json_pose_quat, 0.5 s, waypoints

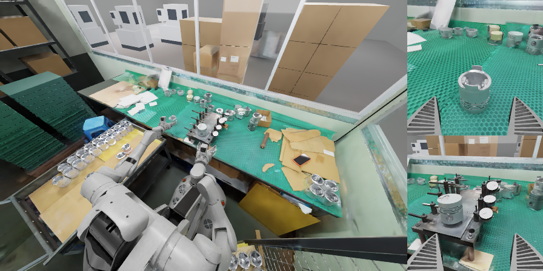R 547 28 415, 87 27 -41, 30 -96 0, 113. L 710 563 278, 79 39 -48, 44 -90 0, 115. Camera 65 -213 1157, 56 32 -76, 49 -87 0
{"right": {"position": [0.547, 0.028, 0.415], "rotation": [0.081, -0.830, -0.125, -0.537], "gripper": 0.113}, "left": {"position": [0.710, 0.563, 0.278], "rotation": [0.115, -0.836, -0.197, -0.499], "gripper": 0.115}}

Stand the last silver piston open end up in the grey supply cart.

{"right": {"position": [0.547, 0.029, 0.415], "gripper": 0.114}, "left": {"position": [0.789, 0.603, 0.239], "rotation": [0.120, -0.837, -0.195, -0.496], "gripper": 0.102}}
